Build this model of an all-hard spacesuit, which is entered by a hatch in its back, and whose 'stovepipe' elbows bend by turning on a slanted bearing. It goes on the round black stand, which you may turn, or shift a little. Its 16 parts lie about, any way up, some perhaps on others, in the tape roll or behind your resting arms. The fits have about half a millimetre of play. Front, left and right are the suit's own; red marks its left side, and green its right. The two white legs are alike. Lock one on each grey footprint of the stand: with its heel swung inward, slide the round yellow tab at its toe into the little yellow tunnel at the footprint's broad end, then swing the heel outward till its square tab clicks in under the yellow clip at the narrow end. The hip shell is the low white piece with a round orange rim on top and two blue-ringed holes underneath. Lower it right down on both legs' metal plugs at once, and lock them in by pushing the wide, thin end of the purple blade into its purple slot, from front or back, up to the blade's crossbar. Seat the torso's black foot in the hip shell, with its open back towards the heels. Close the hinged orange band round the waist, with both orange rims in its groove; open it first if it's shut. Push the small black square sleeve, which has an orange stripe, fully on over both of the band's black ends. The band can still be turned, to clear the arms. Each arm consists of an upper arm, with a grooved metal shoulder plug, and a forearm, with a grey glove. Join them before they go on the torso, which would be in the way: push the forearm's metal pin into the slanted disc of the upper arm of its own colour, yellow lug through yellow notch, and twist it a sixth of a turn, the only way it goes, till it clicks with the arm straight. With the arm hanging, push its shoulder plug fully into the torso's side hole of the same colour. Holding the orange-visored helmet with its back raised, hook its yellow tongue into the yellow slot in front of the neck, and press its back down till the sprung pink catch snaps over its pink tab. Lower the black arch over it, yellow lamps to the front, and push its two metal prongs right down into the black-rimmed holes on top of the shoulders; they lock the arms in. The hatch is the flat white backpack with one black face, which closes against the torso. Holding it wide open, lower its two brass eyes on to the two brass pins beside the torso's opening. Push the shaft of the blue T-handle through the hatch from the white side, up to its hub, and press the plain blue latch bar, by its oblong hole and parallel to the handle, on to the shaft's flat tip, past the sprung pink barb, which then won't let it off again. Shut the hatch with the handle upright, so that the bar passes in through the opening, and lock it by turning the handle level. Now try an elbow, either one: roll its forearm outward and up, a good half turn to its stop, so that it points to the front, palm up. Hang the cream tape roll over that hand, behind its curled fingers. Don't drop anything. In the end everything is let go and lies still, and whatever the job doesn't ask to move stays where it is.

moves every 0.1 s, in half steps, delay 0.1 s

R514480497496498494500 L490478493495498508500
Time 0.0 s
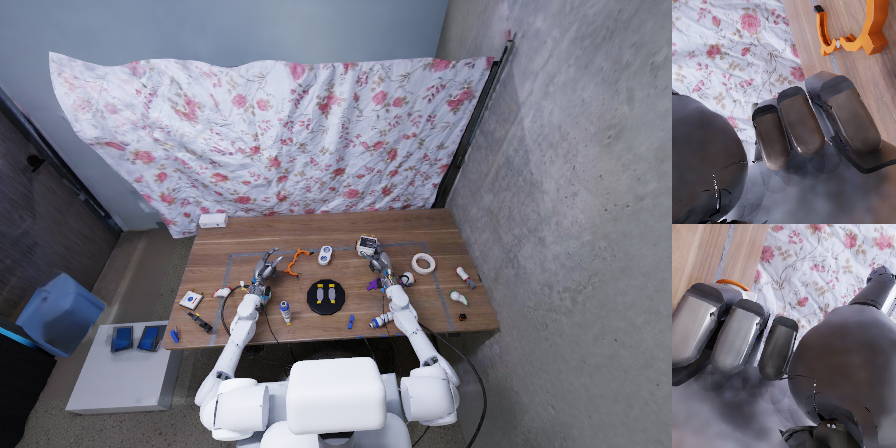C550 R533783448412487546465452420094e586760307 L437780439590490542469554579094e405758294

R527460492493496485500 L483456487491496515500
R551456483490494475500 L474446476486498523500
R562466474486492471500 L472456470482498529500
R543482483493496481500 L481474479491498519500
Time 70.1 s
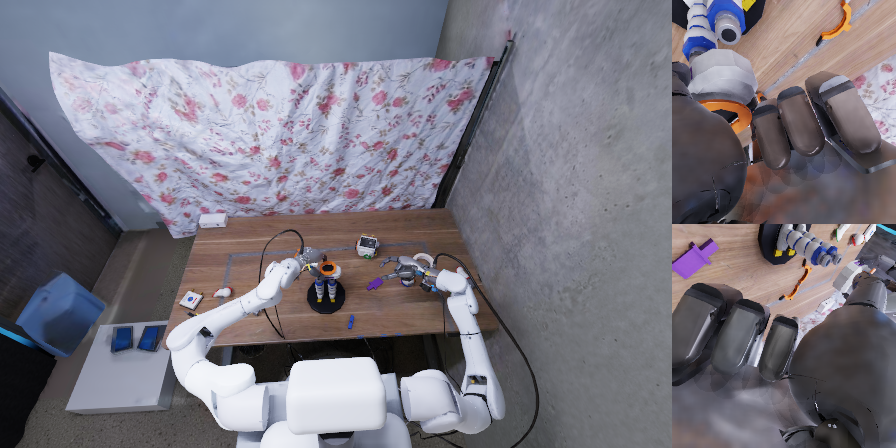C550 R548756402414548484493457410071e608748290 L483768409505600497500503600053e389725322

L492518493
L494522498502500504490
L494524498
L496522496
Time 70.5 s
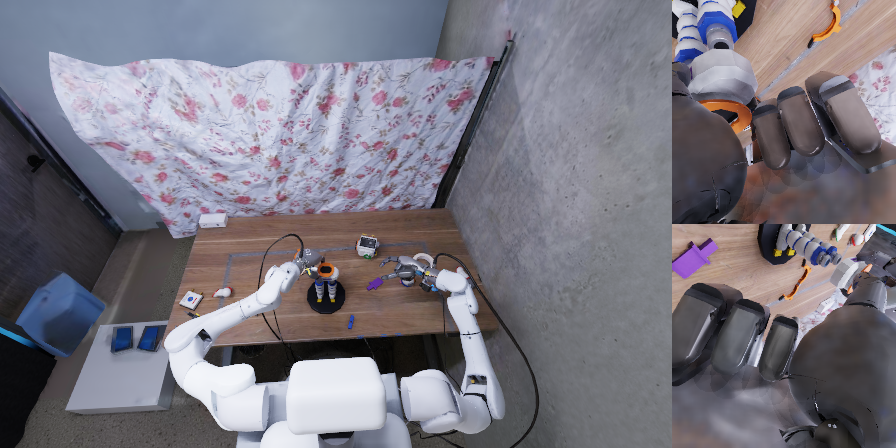C550 R548756402414548484493457410071e608748290 L482771409503600499500501600053e388725321

L496520500
L494520500500498502490
L494520500
L498514498
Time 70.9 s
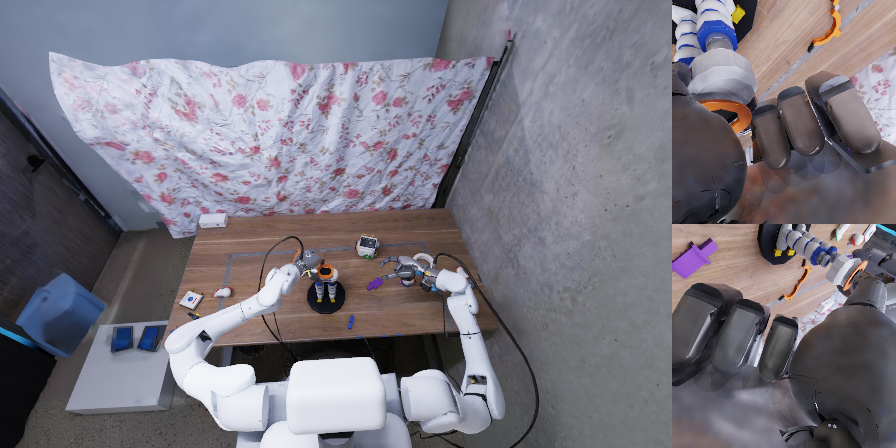C550 R548756402414548484493457410071e608748290 L482773409502600499499501600053e388726320

L498508500
L498504500
L500504500
L500504500
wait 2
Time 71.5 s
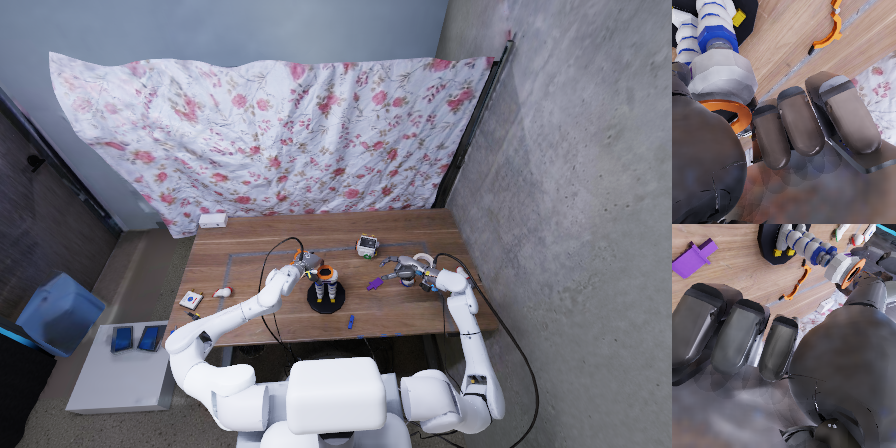C550 R548756402414548484493457410071e608748290 L481774409502600499499501600053e388726320

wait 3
L500504500502500500490
L500510500
L500514496
L498516498
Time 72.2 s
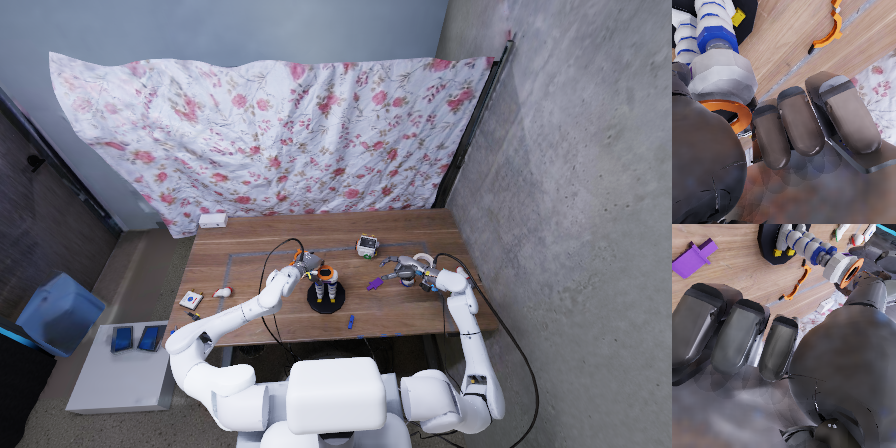C550 R548756402414548484493457410071e608748290 L482776409502600500499500600053e388727319

L498514500
L498512500
L500510498
L502508498
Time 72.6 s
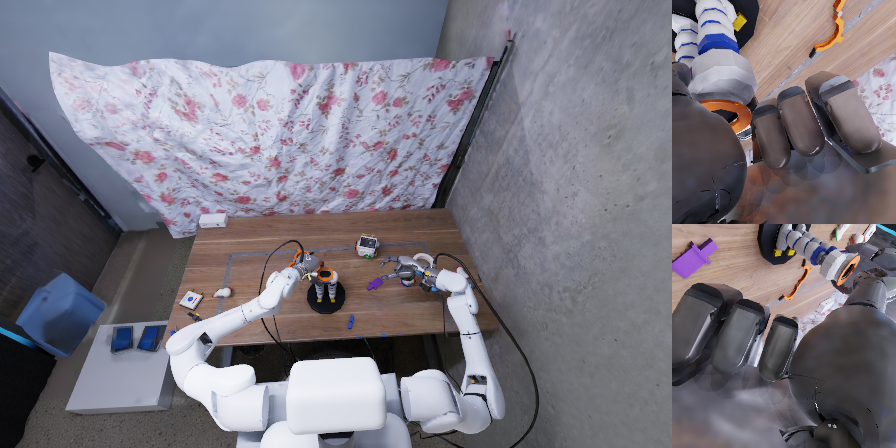C550 R548756402414548484493457410071e608748290 L481778409502600500499500600053e388728319

L502508498
L500508500
L498512500
L500516500
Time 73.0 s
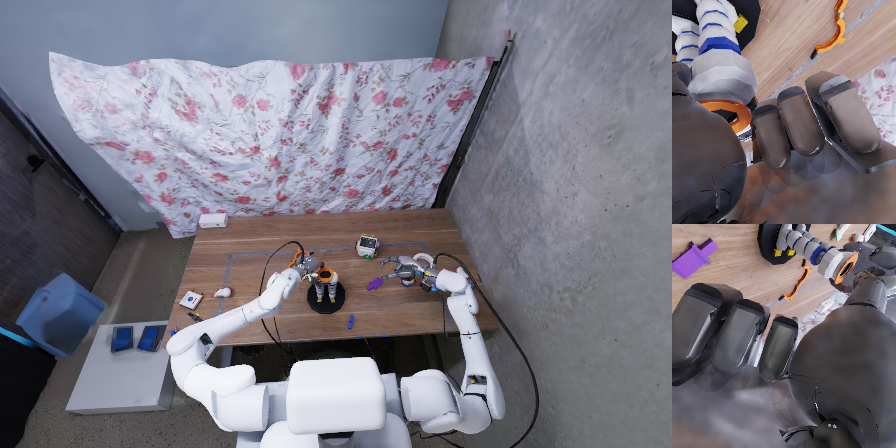C550 R548756402414548484493457410071e608748290 L481779409502600500499500600053e389728319

L500512498
L500512498
L500514500
L500512500
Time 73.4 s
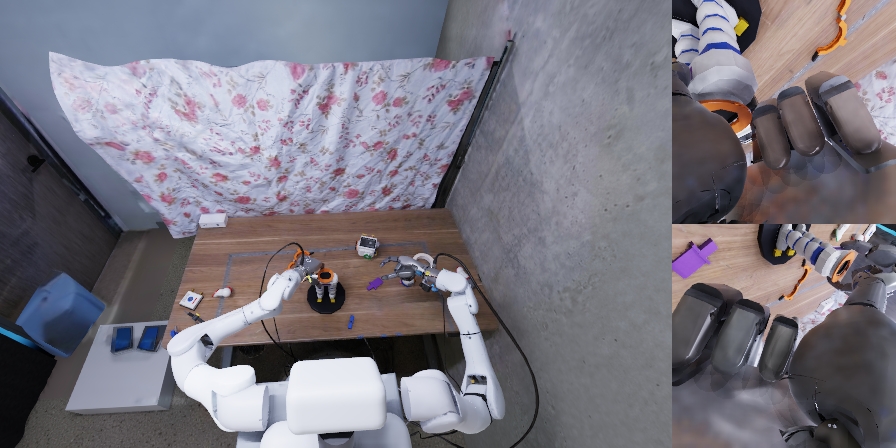C550 R548756402414548484493457410071e608748290 L482782409502600500499500600053e389729318

L500512500
L500512500
L500510498
L498508498
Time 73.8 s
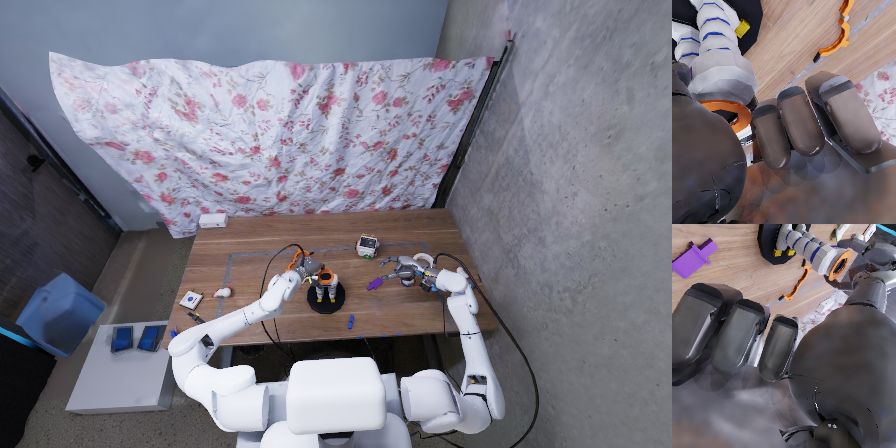C550 R548756402414548484493457410071e608748290 L482783409502600500499500600053e389730318

L496508498
L500500500
hold
hold
hold
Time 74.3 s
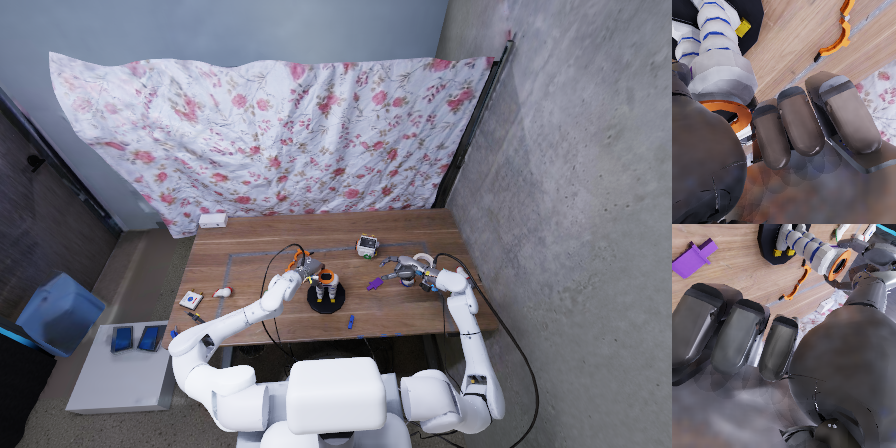C550 R548756402414548484493457410071e608748290 L482783409502600500499500600053e389730318

hold
L498500500502500500514
L500502500502500500508
L496502500500500500521
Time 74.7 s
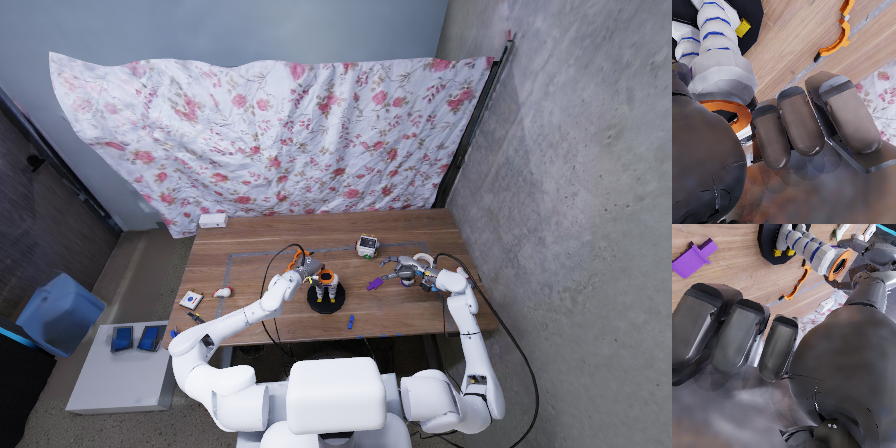C550 R548756402414548484493457410071e608748290 L482783409502600501499499600056e389730318

L492502497500500500516
L492502499500500500507
hold
hold
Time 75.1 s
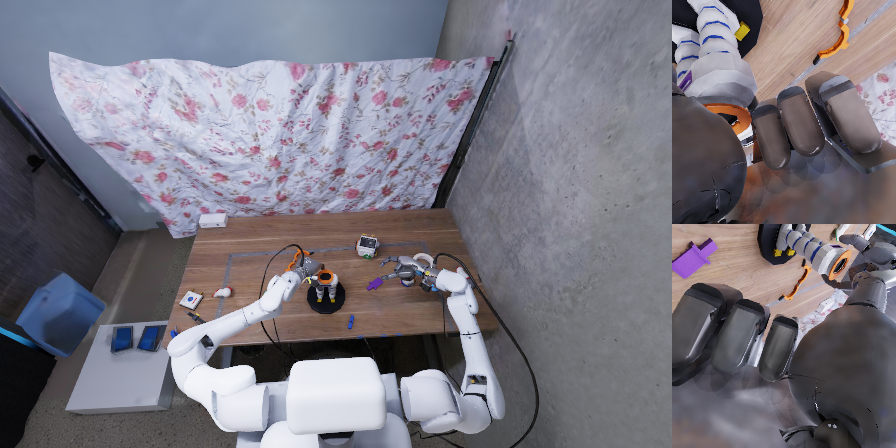C550 R548756402414548484493457410071e608748290 L481784409502600500499500600070e388729317

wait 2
R498516504507492490500 L486472499500498498500
R493530510515482479500 L474444500500496498500
R491532511516480477500 L469426510498490496500
R491526509511482481500 L473422518496484494500
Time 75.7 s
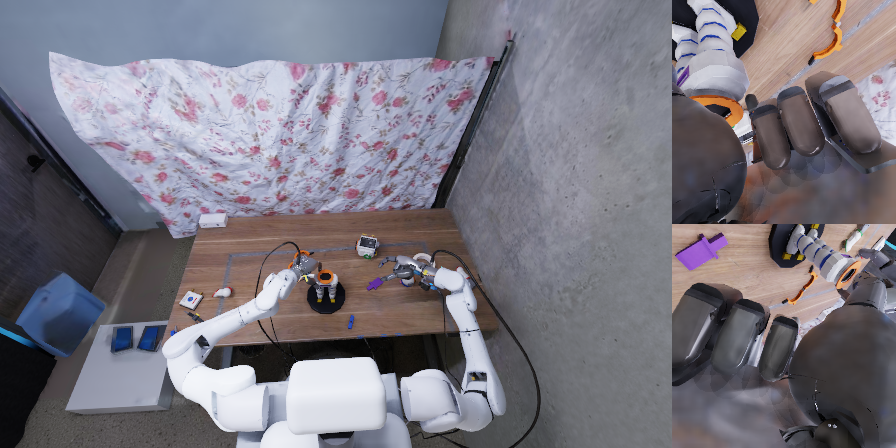C550 R548761404422559481497466406071e609747293 L477776408504600497496503600070e386727317

R493520508509486485500 L477432520498484494500
R493524510513484481500 L478436527499478490500
R491532511516480477500 L476436532495470486500
R489536513516478477500 L478440535501470482500
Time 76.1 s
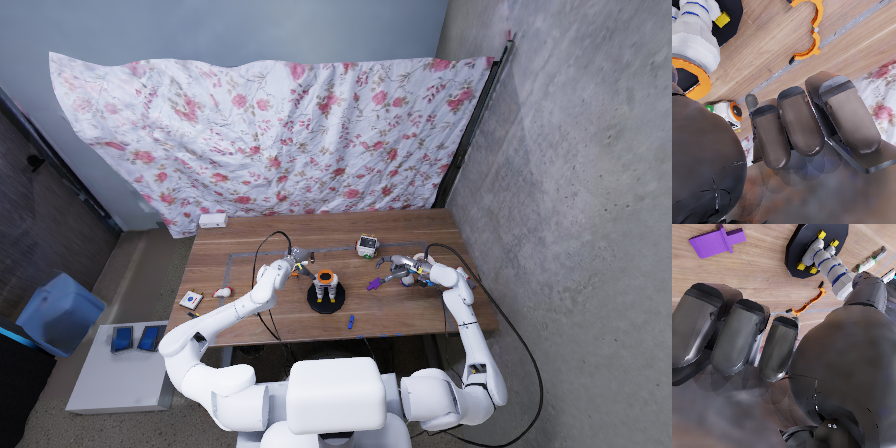C550 R546766405434572478505475403071e610744298 L471765413511599494479508597070e386724318

R489536515516478477500 L480448535507472480500
R489536515518478475492 L472468506514480477500
R489536515518478475492 L463480481522488475500
R489532513513482479487 L451490457521496481500
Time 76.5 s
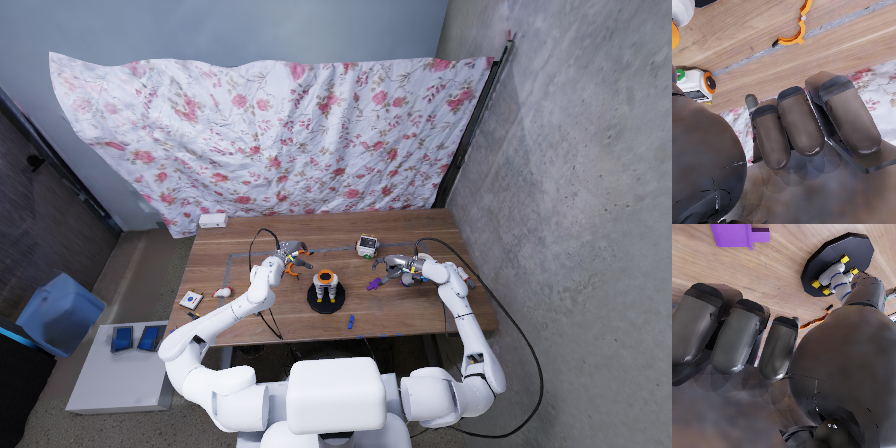C550 R545774408452585479516485403065e610742305 L466756416528596508466502594070e383725311

R489528513511484483491 L452490441517504485500
R489522511511486485500 L456486445517506487500
R491522509511486485491 L452486447517506489500
R491524509511484485491 L450490442513508491500
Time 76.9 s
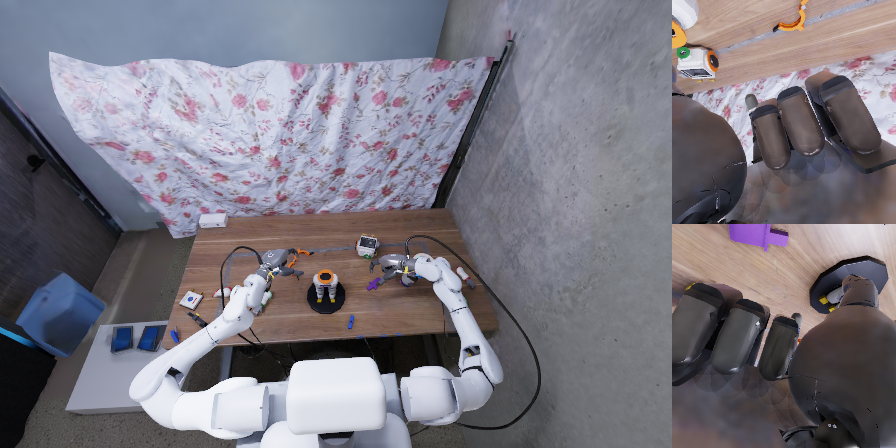C550 R544780411465592482525490404050e610740310 L458752406539590519470494595070e376725287

R491524509511486485500 L446492442513508493500e500506376
R491524511513484483492 L440506446513510489500e521542375
R489528511513482481491 L433522447511510481500
R489522509509486487500 L436524464507506486500
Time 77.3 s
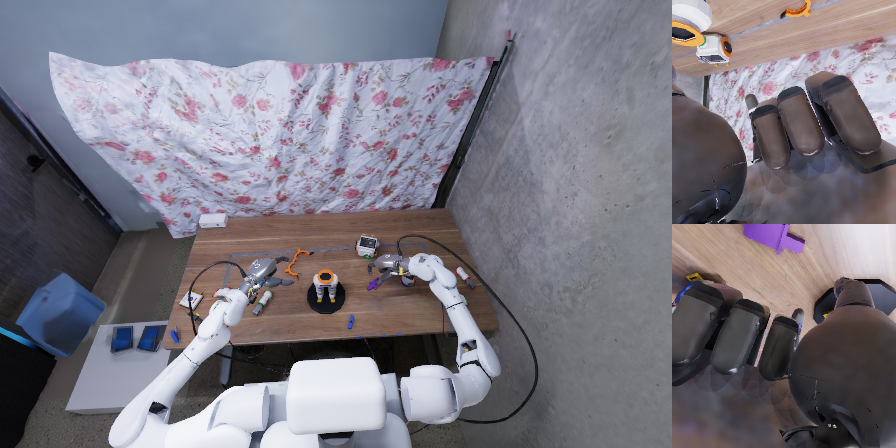C550 R543786413480597487535495407038e608740314 L449750395549584524479485597070e376726266

R487522509511484485500 L456518471507510482500
R487530513515480479500 L472506470512516477500
R483532513516478477500 L477508482507508484500
R483534511516478477500 L488510497
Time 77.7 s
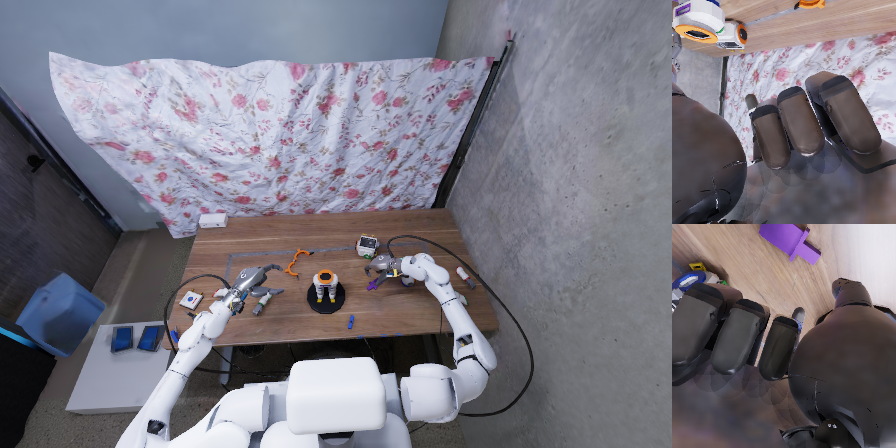C550 R542792415496600495546498411038e607739318 L443752389561576525484481597070e380730258

R483538511518478477500
R483542509515478479500
R484526503509486489500
R490522503504494494500
